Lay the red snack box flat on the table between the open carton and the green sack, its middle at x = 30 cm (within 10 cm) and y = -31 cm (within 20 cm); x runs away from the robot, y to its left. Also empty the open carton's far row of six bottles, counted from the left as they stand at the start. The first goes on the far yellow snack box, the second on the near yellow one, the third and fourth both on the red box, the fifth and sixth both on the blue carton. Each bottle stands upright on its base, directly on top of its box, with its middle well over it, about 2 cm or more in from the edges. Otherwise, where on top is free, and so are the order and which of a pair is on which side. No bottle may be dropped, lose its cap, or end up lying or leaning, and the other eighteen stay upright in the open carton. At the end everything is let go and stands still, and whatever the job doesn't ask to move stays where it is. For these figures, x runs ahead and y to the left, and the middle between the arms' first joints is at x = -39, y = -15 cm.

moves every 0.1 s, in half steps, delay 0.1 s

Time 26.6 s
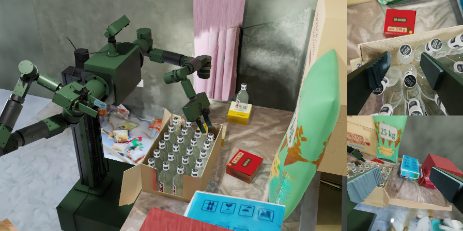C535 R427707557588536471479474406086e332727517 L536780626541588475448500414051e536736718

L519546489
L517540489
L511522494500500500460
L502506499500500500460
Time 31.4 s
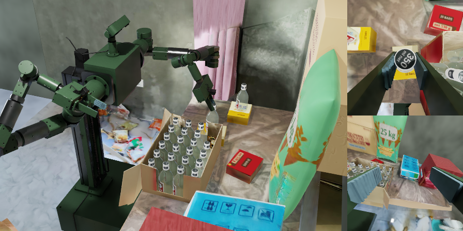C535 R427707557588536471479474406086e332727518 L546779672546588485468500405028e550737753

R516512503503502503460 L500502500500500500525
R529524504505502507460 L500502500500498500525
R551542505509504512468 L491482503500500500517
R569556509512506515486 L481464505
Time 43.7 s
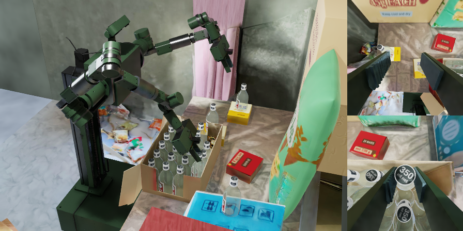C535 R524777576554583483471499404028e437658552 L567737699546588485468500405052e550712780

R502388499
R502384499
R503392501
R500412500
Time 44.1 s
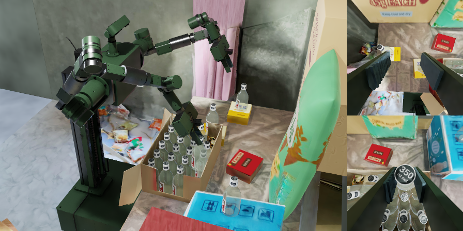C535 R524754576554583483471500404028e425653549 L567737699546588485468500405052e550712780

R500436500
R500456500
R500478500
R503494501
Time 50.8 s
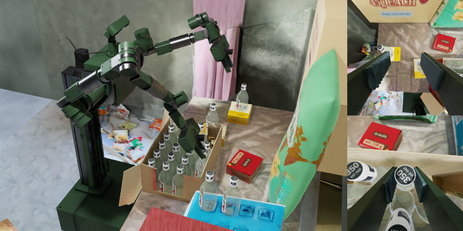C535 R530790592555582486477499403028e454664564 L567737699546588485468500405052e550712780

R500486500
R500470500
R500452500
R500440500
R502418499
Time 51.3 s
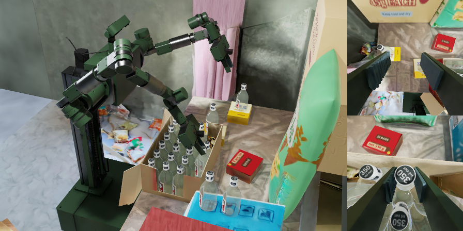C535 R529784592555583486478499403028e449661563 L567737699546588485468500405052e550712780

R502400499
R500392500
R500388500
R502400499
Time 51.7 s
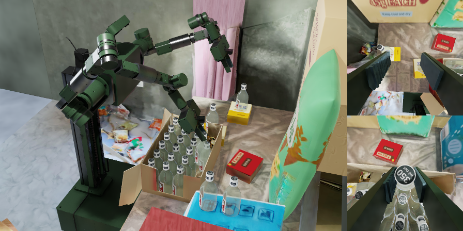C535 R529763592554583486478499403028e437654559 L567737699546588485468500405052e550712780

R502414499
R500438500
R500456500
R500480500
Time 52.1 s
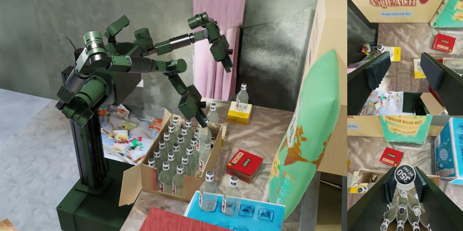C535 R529746592555583486477499403028e429652556 L567737699546588485468500405052e550712780

R500494500
hold
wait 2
R521500510
R539500520
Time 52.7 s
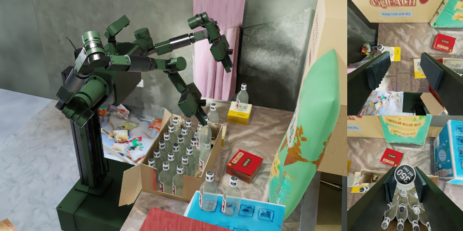C535 R530745592555583486477499403028e430652556 L567737699546588485468500405052e550712780

R567500537
R588500549
R603504556
R612506561
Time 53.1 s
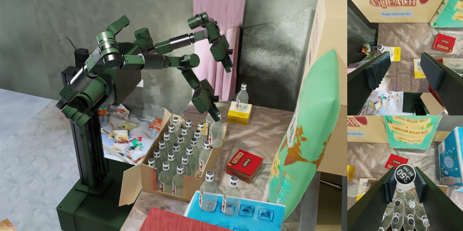C535 R549744601555582486477499403028e445657566 L567737699546588485468500405052e550712780

R612508563
R611510566
R603538560
R592566554
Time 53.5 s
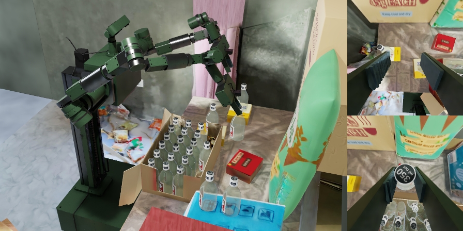C535 R574746614556582487477500403028e463669579 L567737699546588485468500405052e550712780

R555600533
R519626518
R506610506
R501588502
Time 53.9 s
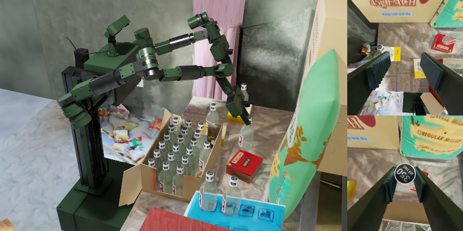C535 R581769618555582486477499403028e474682586 L567737699546588485468500405052e550712780

R500558500
R500536500
R501524502e507516489
R501520502e506516487
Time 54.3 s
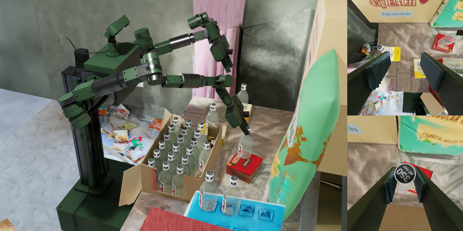C535 R581778619555582486478499403028e477687585 L567737699546588485468500405052e550712780

R500512500
R499504498
hold
hold
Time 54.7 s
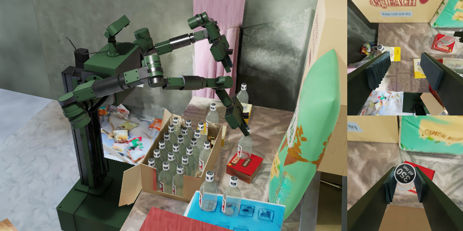C535 R581779619555582487477499403028e477688585 L567737699546588485468500405052e550712780

hold
R500500500500498500525
R500500500500498500525
R500500500500500500518
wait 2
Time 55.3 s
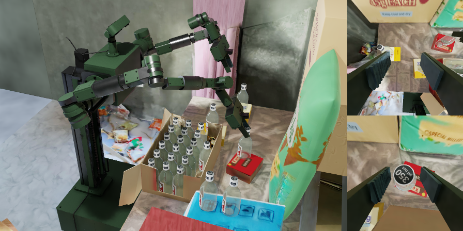C535 R582779619556582487478499402052e477687584 L567737699546588485468500405052e550712780

hold
R490486502
R481472505
R466450506
R451436507
R424458496
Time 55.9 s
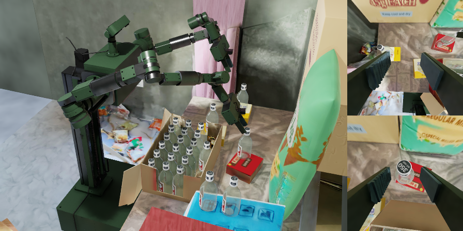C535 R574770620556582487478499402052e471679582 L567737699546588485468500405052e550712780

R400490483499498498500
R392506473
R392522471500496500500
R394522471e448454474
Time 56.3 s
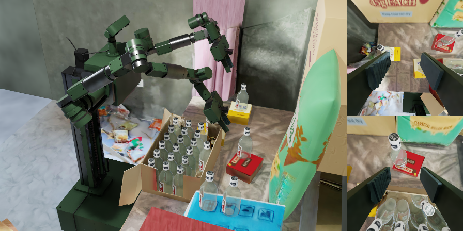C535 R551772616556582488479500402052e460666578 L567737699546588485468500405052e550712780

R394524471
R404522477
R420516480500496500500
R441514485
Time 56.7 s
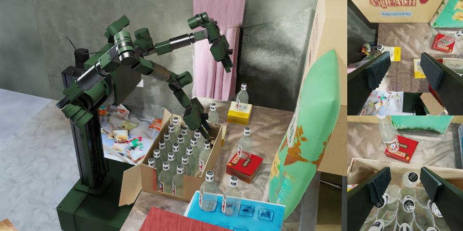C535 R531776611556582489481500402052e452658575 L567737699546588485468500405052e550712780

R464508488
R481504494
hold
hold
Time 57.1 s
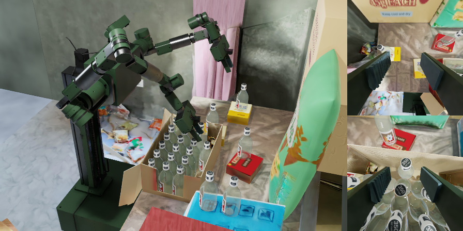C535 R526778609556582489481500402052e449656575 L567737699546588485468500405052e550712780

hold
R512516498
R524532496
R530542494
R530548494
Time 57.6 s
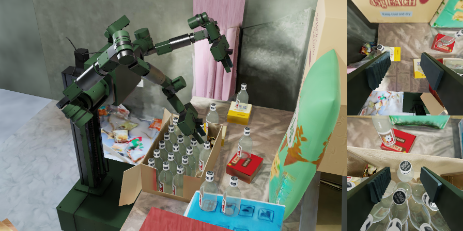C535 R529781608556582489481500402052e452659575 L567737699546588485468500405052e550712780

R526544495
R524538496
R512520498498500501460
R500506500498500501460
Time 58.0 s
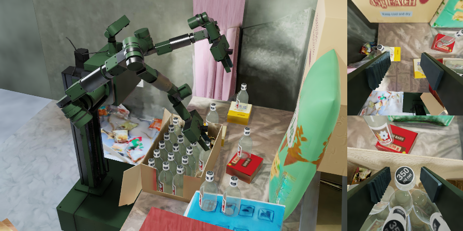C535 R535790607556582489481500402036e459665576 L567737699546588485468500405052e550712780

R501500502500500500464
R500500500500500500473
R500500500500500500473
R500500500500500500473
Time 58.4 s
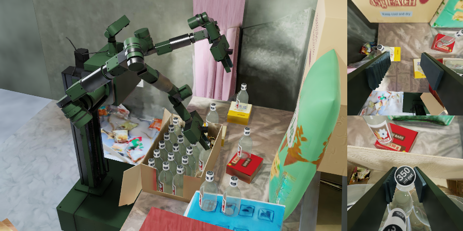C535 R535790607556582489481499402028e459664576 L567737699546588485468500405052e550712780

R500484500
R500470500
R500452500
R500440500
R502418499
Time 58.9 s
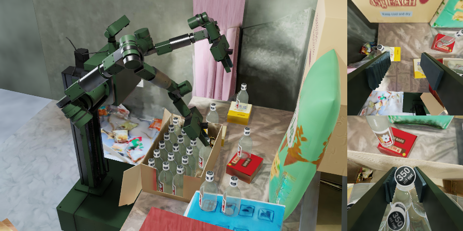C535 R534782607556582489482499402028e454661573 L567737699546588485468500405052e550712780

R502400499
R502390499
R500388500
R502400499
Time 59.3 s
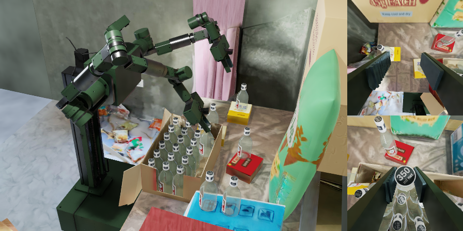C535 R534759607555583489482499402028e444655568 L567737699546588485468500405052e550712780

R502414499
R500438500
R500458500
R500480500
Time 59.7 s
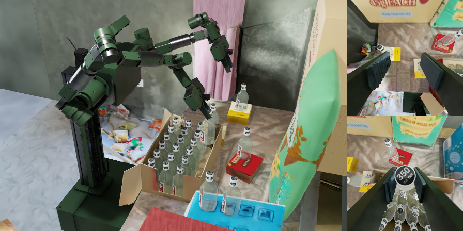C535 R534746607555583489481499402028e438652565 L567737699546588485468500405052e550712780

R502494499
hold
hold
R518498498
R536498493
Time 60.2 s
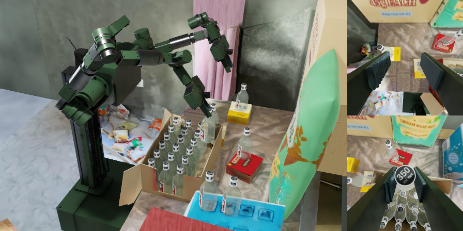C535 R535745607556582489481499402028e438652565 L567737699546588485468500405052e550712780

R564500488
R584502484
R600504483
R612504481
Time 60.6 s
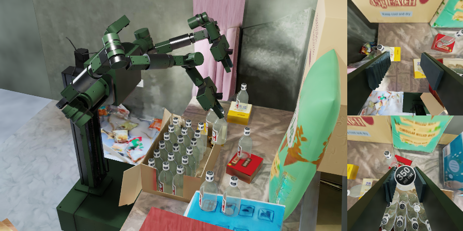C535 R553744603556582489481499402028e449660565 L567737699546588485468500405052e550712780

R614512480
R612520481
R590556484
R568590488
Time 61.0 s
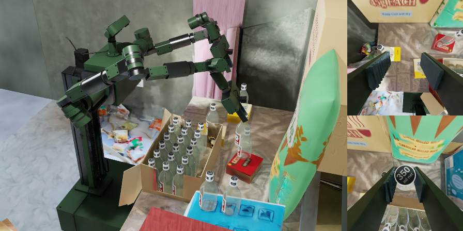C535 R577748598556582488481499402028e463673568 L567737699546588485468500405052e550712780

R535608496
R509612501
R500590500
R501568502
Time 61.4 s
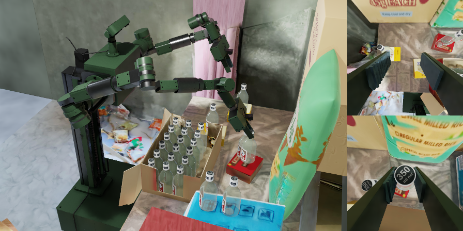C535 R581771597556582488481499402028e471684568 L567737699546588485468500405052e550712780

R501544502
R500526500
R502518499
R501518502
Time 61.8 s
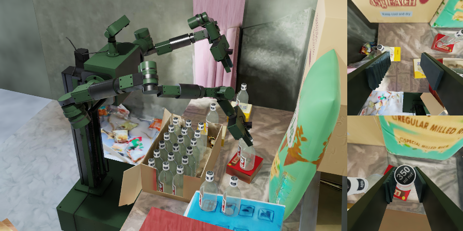C535 R581778597556582488481499402028e473687568 L567737699546588485468500405052e550712780

R501510502
hold
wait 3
R500500500502500499525
R500500500500500500525
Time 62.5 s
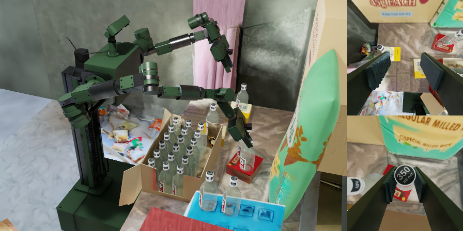C535 R582779598556582489481499402031e473688569 L567737699546588485468500405052e550712780

R502500499500500500518
hold
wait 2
R488484502
R480470503
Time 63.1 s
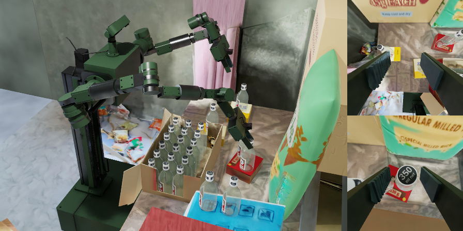C535 R581778598556582489482499402052e472685568 L567737699546588485468500405052e550712780

R463446505
R449428506
R435418492
R422416479
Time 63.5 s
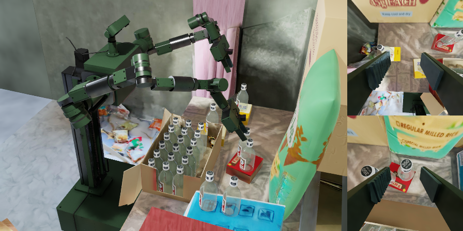C535 R572766599556582489482499402052e465677566 L567737699546588485468500405052e550712780

R416418473
R416420469
R423428470
R433436473
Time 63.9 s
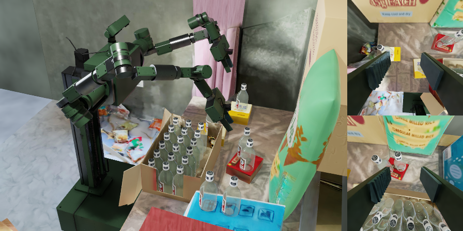C535 R554750594556582489482499402052e449663558 L567737699546588485468500405052e550712780

R453452481
R470468488
R485486495
R497496499
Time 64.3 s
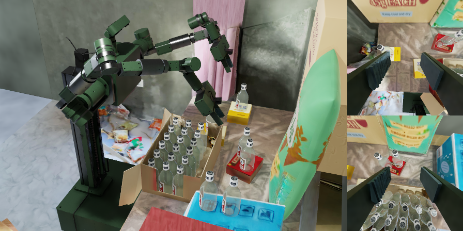C535 R545741591557582489482500402052e438658554 L567737699546588485468500405052e550712780

hold
hold
hold
hold
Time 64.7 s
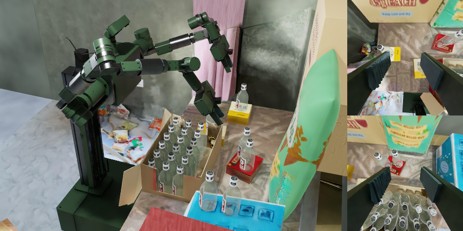C535 R545741591557582489482500402052e438657554 L567737699546588485468500405052e550712780

hold
hold
hold
hold
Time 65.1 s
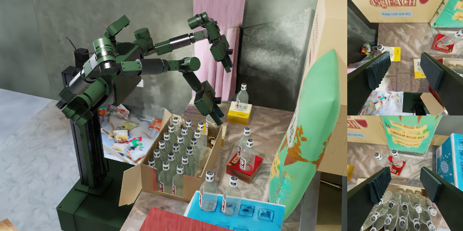C535 R545741591557582489482500402052e438657554 L567737699546588485468500405052e550712780

hold
hold
hold
hold
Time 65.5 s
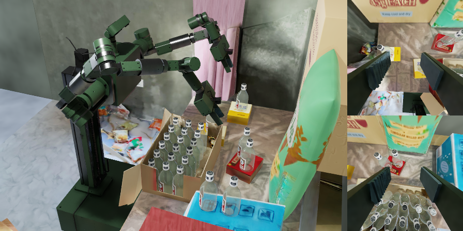C535 R545741591557582489482500402052e438657554 L567737699546588485468500405052e550712780

done
